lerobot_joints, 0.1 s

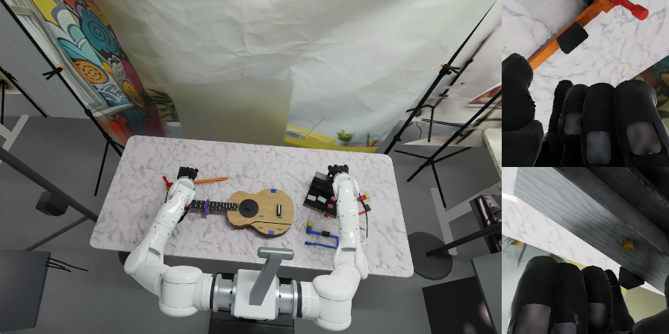R joints -57 -61 76 -67 -76 -11 39, 616 -369 136, 10 32 -94, -94 34 2, 65, tips -7 -112 216, 12 -187 210, 12 -122 113, 25 -126 115, 25 -115 98. L joints 68 -44 -62 -87 70 1 -37, 549 371 127, -1 -2 -100, 96 28 -2, 37, tips -20 144 193, -8 182 197, -9 130 109, -4 126 98, 9 126 85. Camera -80 13 1416, 50 3 -87, 7 -100 0
{"right_j1.pos": -57.4, "right_j2.pos": -61.4, "right_j3.pos": 76.4, "right_j4.pos": -67.0, "right_j5.pos": -76.0, "right_j6.pos": -10.6, "right_j7.pos": 38.7, "right_grip.pos": 71, "right_thumb_x.pos": -7.3, "right_thumb_y.pos": -111.9, "right_thumb_z.pos": 216.3, "right_index_x.pos": 12.5, "right_index_y.pos": -186.9, "right_index_z.pos": 209.8, "right_middle_x.pos": 12.3, "right_middle_y.pos": -121.8, "right_middle_z.pos": 112.7, "right_ring_x.pos": 25.3, "right_ring_y.pos": -125.8, "right_ring_z.pos": 114.8, "right_little_x.pos": 25.1, "right_little_y.pos": -115.0, "right_little_z.pos": 98.0, "left_j1.pos": 68.2, "left_j2.pos": -44.0, "left_j3.pos": -62.1, "left_j4.pos": -87.0, "left_j5.pos": 69.8, "left_j6.pos": 1.5, "left_j7.pos": -36.6, "left_grip.pos": 39, "left_thumb_x.pos": -19.9, "left_thumb_y.pos": 143.6, "left_thumb_z.pos": 193.2, "left_index_x.pos": -7.9, "left_index_y.pos": 181.9, "left_index_z.pos": 197.2, "left_middle_x.pos": -8.6, "left_middle_y.pos": 130.1, "left_middle_z.pos": 108.9, "left_ring_x.pos": -3.9, "left_ring_y.pos": 126.4, "left_ring_z.pos": 97.6, "left_little_x.pos": 8.6, "left_little_y.pos": 125.7, "left_little_z.pos": 85.1}

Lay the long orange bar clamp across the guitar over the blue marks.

{"right_j1.pos": -51.0, "right_j2.pos": -63.1, "right_j3.pos": 75.0, "right_j4.pos": -57.4, "right_j5.pos": -76.2, "right_j6.pos": -13.0, "right_j7.pos": 37.9, "right_grip.pos": 74, "right_thumb_x.pos": -6.6, "right_thumb_y.pos": -112.4, "right_thumb_z.pos": 216.2, "right_index_x.pos": 12.8, "right_index_y.pos": -186.5, "right_index_z.pos": 209.7, "right_middle_x.pos": 12.3, "right_middle_y.pos": -121.8, "right_middle_z.pos": 112.7, "right_ring_x.pos": 25.3, "right_ring_y.pos": -125.8, "right_ring_z.pos": 114.8, "right_little_x.pos": 25.1, "right_little_y.pos": -115.0, "right_little_z.pos": 98.0, "left_j1.pos": 63.4, "left_j2.pos": -47.1, "left_j3.pos": -57.5, "left_j4.pos": -77.6, "left_j5.pos": 76.0, "left_j6.pos": -0.9, "left_j7.pos": -33.6, "left_grip.pos": 38, "left_thumb_x.pos": -19.9, "left_thumb_y.pos": 143.6, "left_thumb_z.pos": 193.2, "left_index_x.pos": -7.9, "left_index_y.pos": 181.9, "left_index_z.pos": 197.2, "left_middle_x.pos": -8.6, "left_middle_y.pos": 130.1, "left_middle_z.pos": 108.9, "left_ring_x.pos": -3.9, "left_ring_y.pos": 126.4, "left_ring_z.pos": 97.6, "left_little_x.pos": 8.6, "left_little_y.pos": 125.7, "left_little_z.pos": 85.1}
